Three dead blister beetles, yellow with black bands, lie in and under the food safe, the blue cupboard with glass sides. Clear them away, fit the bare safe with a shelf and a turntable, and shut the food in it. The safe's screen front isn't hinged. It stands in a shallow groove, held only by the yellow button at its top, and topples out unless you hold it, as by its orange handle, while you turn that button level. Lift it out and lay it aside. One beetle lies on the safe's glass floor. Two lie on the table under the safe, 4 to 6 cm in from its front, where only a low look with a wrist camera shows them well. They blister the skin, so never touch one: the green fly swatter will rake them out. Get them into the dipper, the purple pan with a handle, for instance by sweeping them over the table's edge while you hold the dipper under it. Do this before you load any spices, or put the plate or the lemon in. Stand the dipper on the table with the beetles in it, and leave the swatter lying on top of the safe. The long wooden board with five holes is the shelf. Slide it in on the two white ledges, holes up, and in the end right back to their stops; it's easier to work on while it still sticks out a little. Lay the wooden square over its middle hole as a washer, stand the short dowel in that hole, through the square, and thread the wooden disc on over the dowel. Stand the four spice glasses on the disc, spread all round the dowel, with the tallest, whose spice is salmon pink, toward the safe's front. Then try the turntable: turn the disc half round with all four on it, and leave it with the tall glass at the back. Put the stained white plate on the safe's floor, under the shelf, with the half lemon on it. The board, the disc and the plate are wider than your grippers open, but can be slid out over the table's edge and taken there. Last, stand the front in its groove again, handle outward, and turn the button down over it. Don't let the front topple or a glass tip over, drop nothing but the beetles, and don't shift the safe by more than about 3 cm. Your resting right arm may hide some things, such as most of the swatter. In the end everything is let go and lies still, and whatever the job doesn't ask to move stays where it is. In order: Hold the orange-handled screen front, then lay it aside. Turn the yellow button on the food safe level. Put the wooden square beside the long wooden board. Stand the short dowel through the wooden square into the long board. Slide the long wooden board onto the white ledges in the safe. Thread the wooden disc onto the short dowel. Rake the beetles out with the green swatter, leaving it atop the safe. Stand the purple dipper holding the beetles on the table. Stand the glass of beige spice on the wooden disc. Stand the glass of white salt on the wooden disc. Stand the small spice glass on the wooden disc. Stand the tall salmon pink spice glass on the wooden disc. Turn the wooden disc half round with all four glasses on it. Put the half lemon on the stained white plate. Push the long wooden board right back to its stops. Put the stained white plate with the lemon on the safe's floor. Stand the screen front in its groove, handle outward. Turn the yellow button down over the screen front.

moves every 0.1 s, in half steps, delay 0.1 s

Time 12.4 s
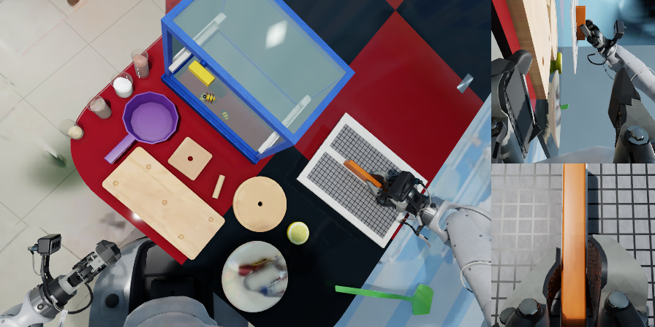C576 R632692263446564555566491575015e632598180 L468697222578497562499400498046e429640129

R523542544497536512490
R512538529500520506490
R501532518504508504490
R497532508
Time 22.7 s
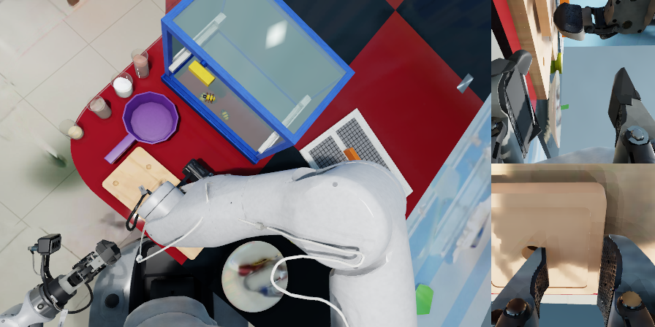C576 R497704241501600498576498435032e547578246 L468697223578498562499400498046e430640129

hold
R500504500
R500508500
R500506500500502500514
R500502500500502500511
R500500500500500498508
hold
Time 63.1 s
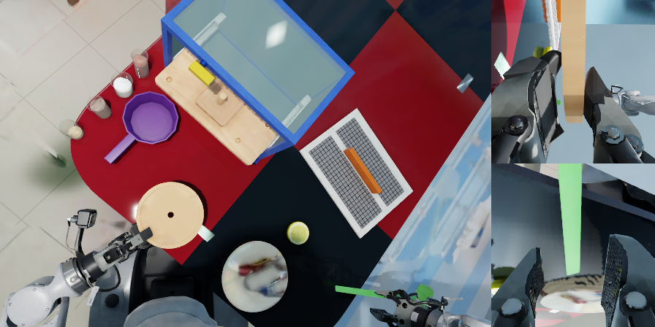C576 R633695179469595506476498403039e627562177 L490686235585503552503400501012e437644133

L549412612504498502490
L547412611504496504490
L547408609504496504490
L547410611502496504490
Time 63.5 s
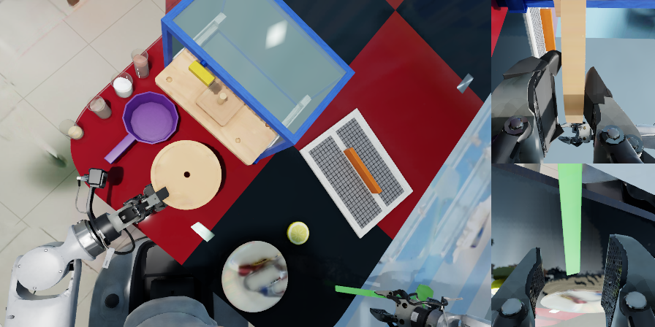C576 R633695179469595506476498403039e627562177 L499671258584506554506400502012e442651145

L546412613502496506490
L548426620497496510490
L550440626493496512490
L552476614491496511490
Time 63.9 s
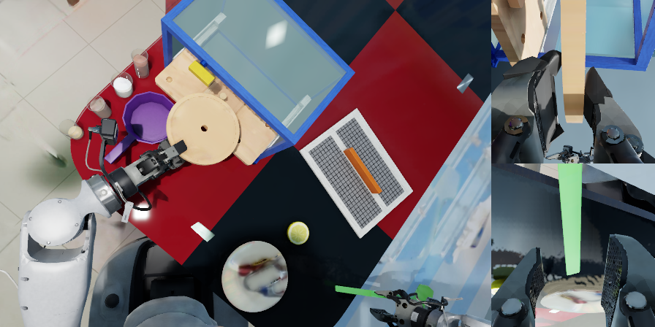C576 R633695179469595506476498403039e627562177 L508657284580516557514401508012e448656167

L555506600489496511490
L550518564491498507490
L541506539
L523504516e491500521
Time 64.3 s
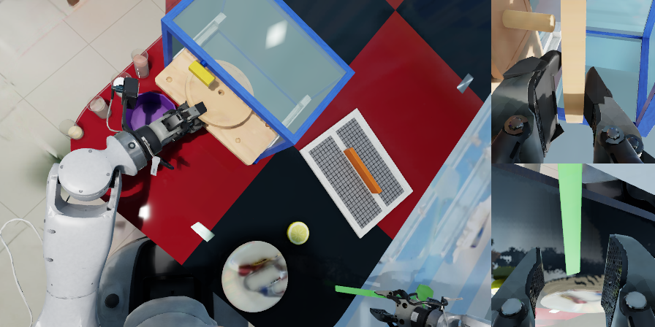C576 R633695179469595506476498403039e627562177 L516658298578523558518403513012e452657183

L510500505e485502509
L502502498
hold
hold
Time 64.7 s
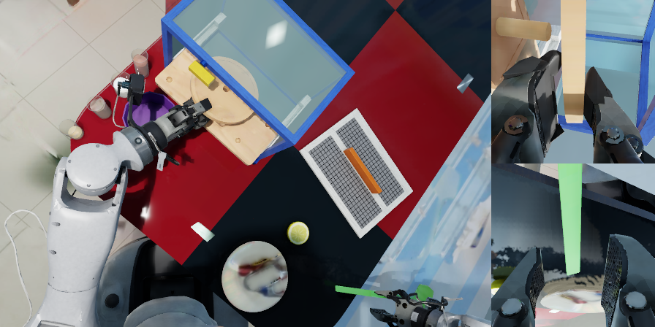C576 R633695179469595506476498403039e627562177 L518658299578523558519403513012e451657185

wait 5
L500508498498500502490
L500516496
L500518496
L500518498
L500512498e480502503
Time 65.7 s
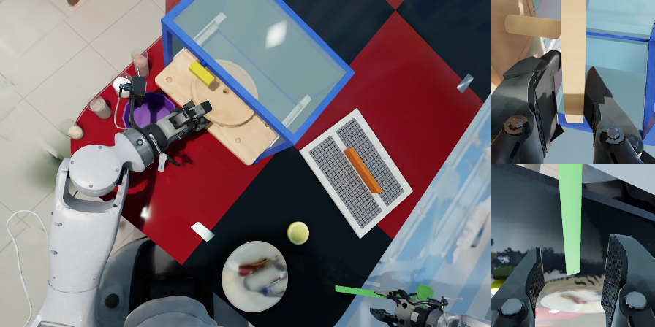C576 R633695179469595506476498403039e627562177 L518661299578524558519403513012e450657185

L498508498e478502504
L496504496
L496500496
L494500496
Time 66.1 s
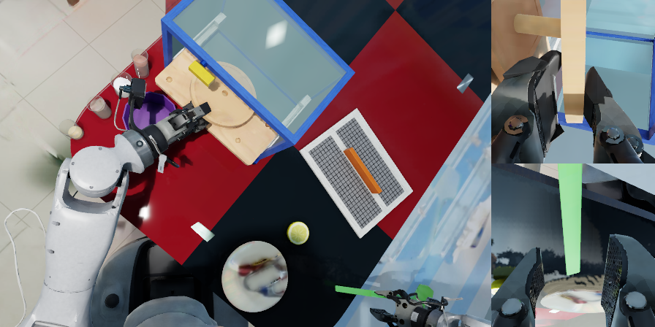C576 R633695179469595506476498403039e627562177 L518662298578524558520403514012e448657185

L494502496
L496504498
L498506500
L500510502e490500503
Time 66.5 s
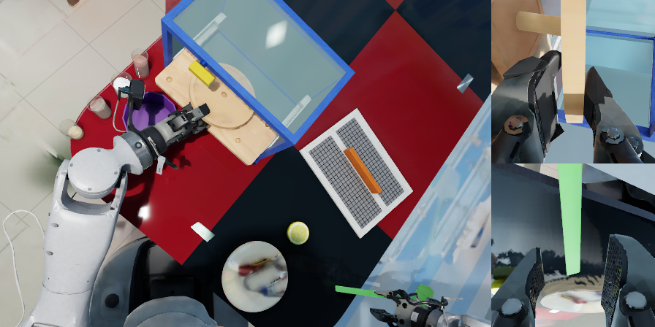C576 R633695179469595506476498403039e627562177 L518662298578524558520403513012e447657184

L500514502e490500505
L502508500
hold
hold
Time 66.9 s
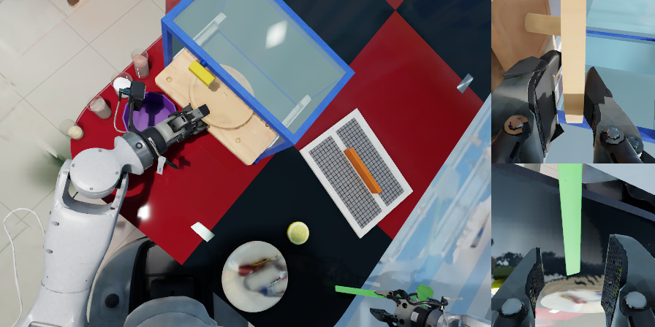C576 R633695179469595506476498403039e627562177 L518664298578524558519403514012e446657184

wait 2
L500506500502500496490
L500512500505500492490
L496522500505500490490
L496524500505500490490
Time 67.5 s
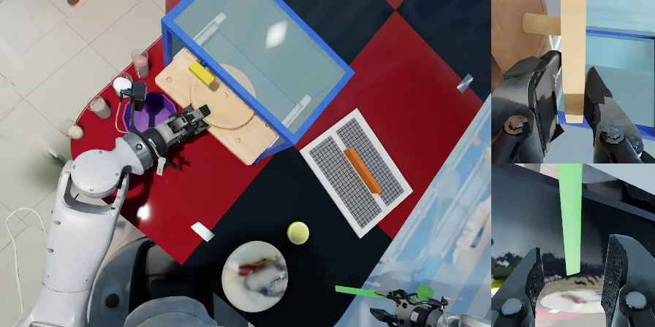C576 R633695179469595506476498403039e627562177 L518665298579519558516402510012e446657184

L496528500505498490490
L496528500507498490490
L496530500505500490490
L496530500505500490490
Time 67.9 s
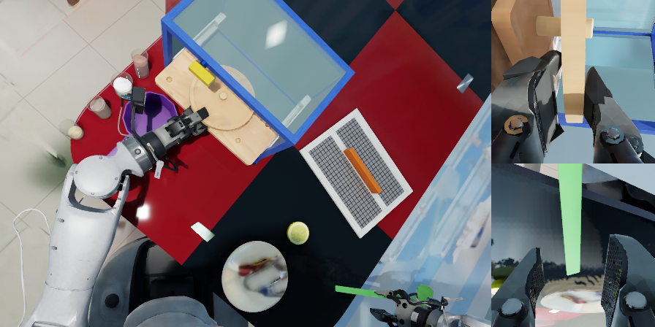C576 R633695179469595506476498403039e627562177 L518669298580510559509401505012e447657182

L498528500505498492490
L498524500505498492490
L498514500502500494514e492500503
L496508502498500498510e490500503
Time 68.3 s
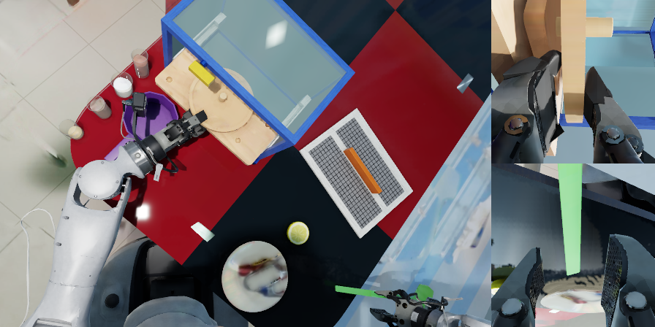C576 R633695179469595506476498403039e627562177 L518674298580504559503400502012e447657183

L498500502500500502508
hold
hold
hold
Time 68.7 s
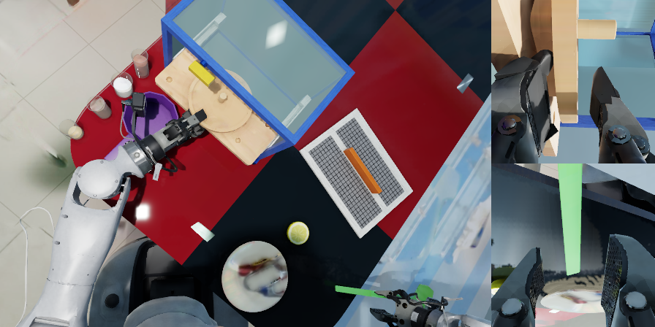C576 R633695179469595506476498403039e627562177 L517674298580504559503400502021e445657183

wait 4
R492510503 L487500489
R486522505 L475500480
R469544514 L456504469500500502500
R459560519 L444506464502500504500
R461550517 L434516465518502525500
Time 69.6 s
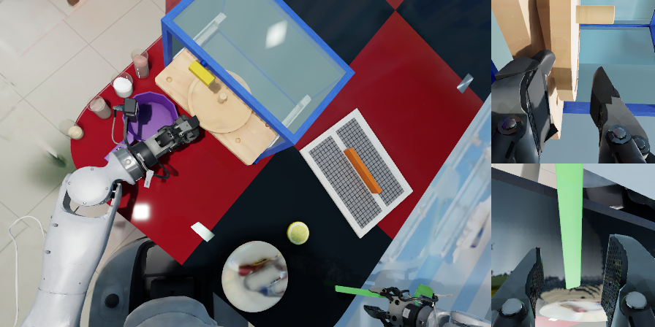C576 R630701180470595505475498403039e628565177 L512674293581504559505400501021e442658178

R475534510 L430526469533506544500
R490524505 L424524469537508553527
R494522506 L424520465536508555527
R496512504500500498462 L422514465538508555518
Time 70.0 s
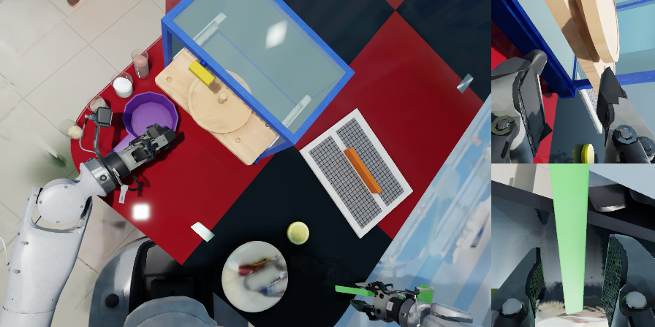C576 R625708182469595506476498403039e630571177 L495679287579518558539411475044e427656171

R498504504500500498462 L420514463538508555500
R500500504502500500475 L418516464537508553500
R500500504502500500485 L418518464537508553500e447474452
R500500502500502500485 L420526466536510555500e455472455
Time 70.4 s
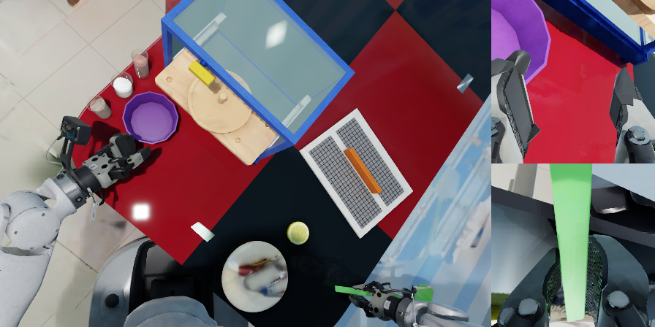C576 R625709182470595506476498403016e631572177 L481681280574530560563438454048e415653164

R500500500500502500485 L422532469536510555500
L430544473537510553500
L436556476537510551500
L455552481525508538500
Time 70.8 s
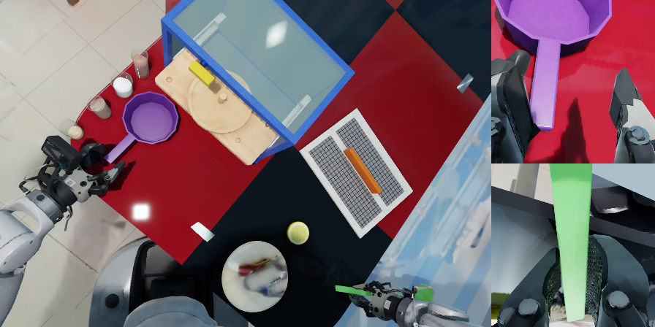C576 R625709182470595506475499403016e631572177 L465689275563540566575487436048e407647156

L473544486514508525500
L488522493507504511500
L494510498
hold
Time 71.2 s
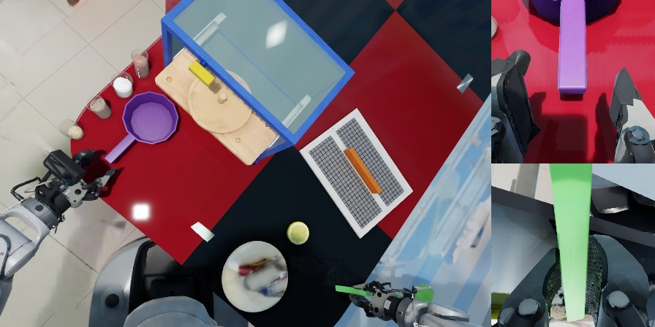C576 R625709182470595507475499403016e630572177 L461695274561542567574500433048e405645154

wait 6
R500486500 L509510509
R500472500 L517520517
R504458500499492490490 L528530530
R506450500495484482490 L533536540500498500500
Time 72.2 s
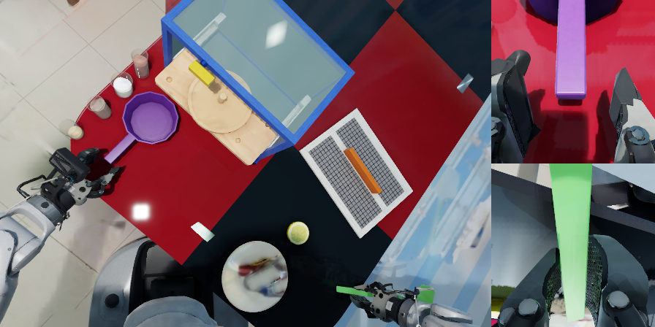C576 R625706182470595506476499403016e629568177 L463698276561542567574500433048e407647157

R506448502496470472490 L532528536
R508450505494460464490 L526518528
R502458504498448470490 L513508515500500500460
R500466504499438480490 L506502506500500500460
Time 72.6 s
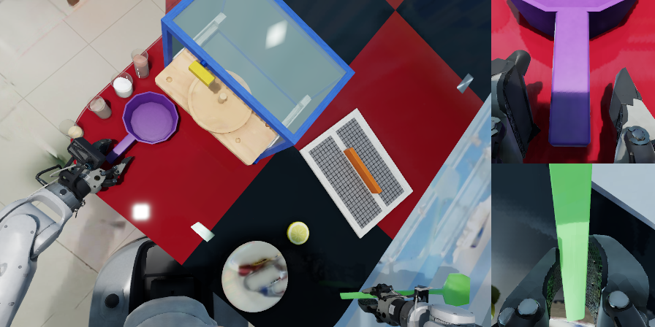C576 R626697182490599499498499400016e624557178 L468703282560543568575500434042e411651163

R504478500499440486490 L500500502500500500465
R506486502501444490490 L500500500500500500478
R506492500500442496490 L500500500500500500478
R506494500500436498490 L500500500500500500478
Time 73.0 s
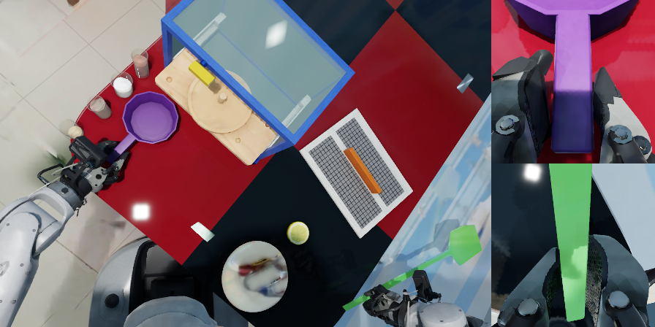C576 R626693182500600498540498408016e621552182 L469703282560543568575500434023e411651164

R506496500500432498490
R506496498500432498490
R504496498500434498490
R504498500498434498490
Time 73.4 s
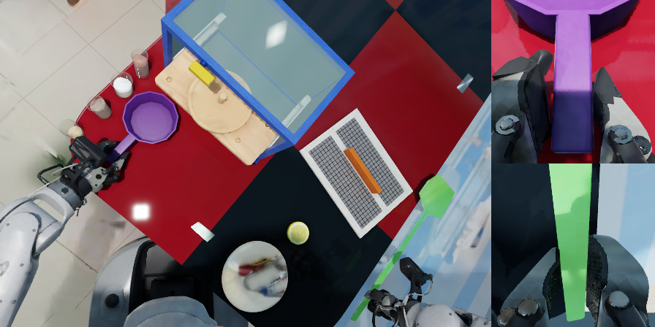C576 R627693181501600499578498437016e621551186 L469703282560543568575500434023e411651164

R504498502498430500490e494500532
R504498502500426500490
R506498498500426498490
R506498500500428498490
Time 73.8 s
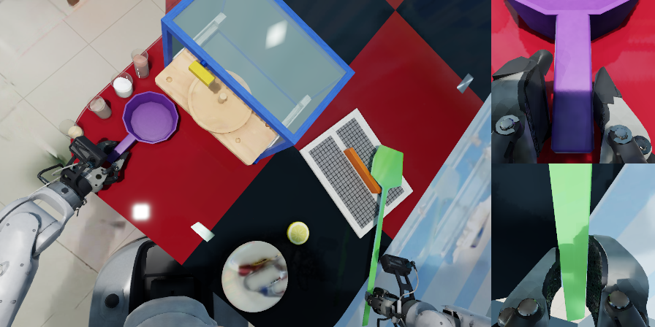C576 R628693181502600499599498484016e620551191 L469703282560543568575500434023e411651164

R504498502500430500490
R502498504500432500490
R499500508500436498490
R495500512500438498490
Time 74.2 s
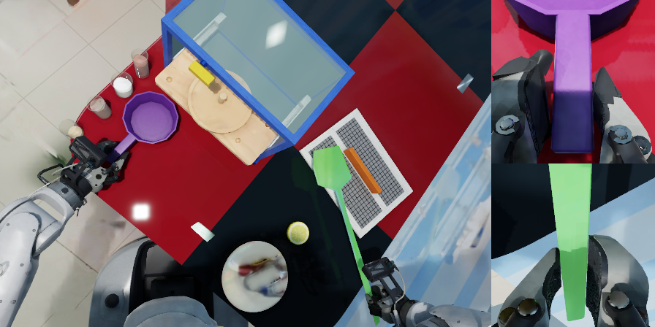C576 R629692181502600501594498533016e619552195 L469703282560543568575500434023e411651164

R478500527500432500490
R465498540500426500490
R442498558500440500490
R427498571500458500490
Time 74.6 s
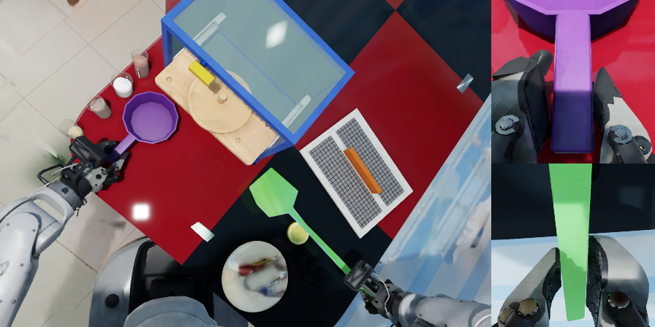C576 R624692189502600501566498575016e616551200 L469703282560543568575500434023e411651164

R408498588502476500490
R399498595502486500490
R389498595502494502490
R388498591e527534492
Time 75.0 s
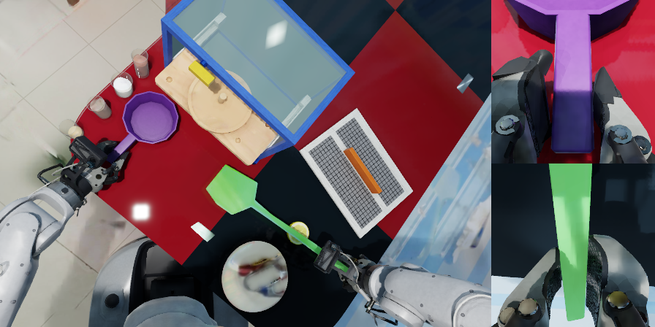C576 R608692204503600500558498582016e616551203 L469703282560543568575500434023e411651164

R378500582504506504490e541558491
R370500581506514504490
R371502563504518506490
R378504552502520506490
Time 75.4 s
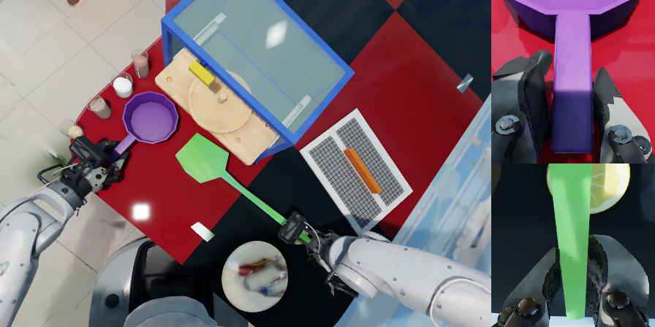C576 R586692219504600501563497578016e621562203 L469703282560543568575500434023e411651164

R412504532500516504490
R443504520500510502490e498546532
R478504506e499524514
R492502503
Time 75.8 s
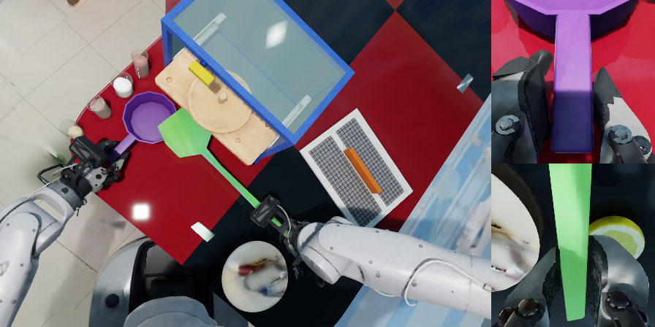C576 R570692225502600501570497571016e623574210 L469703282560543568575500434023e411651164

hold
R502500504
hold
hold
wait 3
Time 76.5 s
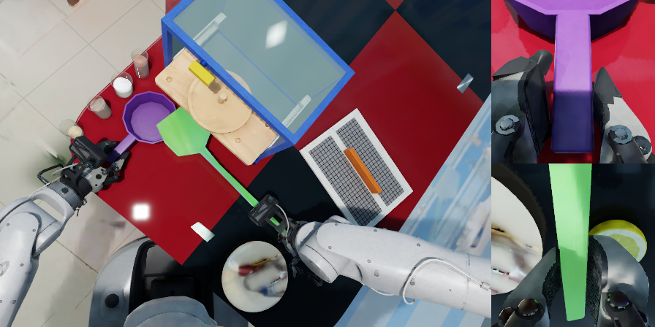C576 R570692225502600501571498571016e623576211 L469703282560543568575500434023e411651164

hold
R486502505500510500490 L504494498
R473502508500522500490 L508486497
R443502520500536500490 L527488488500506500490
R420504529498550500490 L543492483500508498490
R405504536500548502490 L554498478500510498490
